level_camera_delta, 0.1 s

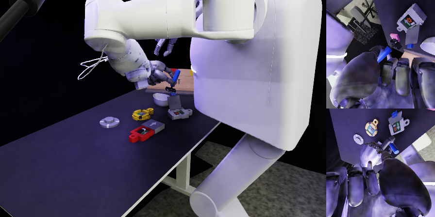R -9 202 1042, -31 95 3, 72 22 66, 35, tips -46 -75 199, -43 -116 198, -21 -78 100, -1 -80 94, 19 -83 88. L 47 323 1024, 72 69 8, -6 -6 100, 17, tips -29 89 196, -29 116 197, -12 79 104, 7 80 96, 27 83 87. Camera 498, 0 40 92, 100 0 0

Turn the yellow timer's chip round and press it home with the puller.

R551521484507474497503t500499500i500501500m500500500l500500500 L500499499500500499483t500500500i500500500l500500500
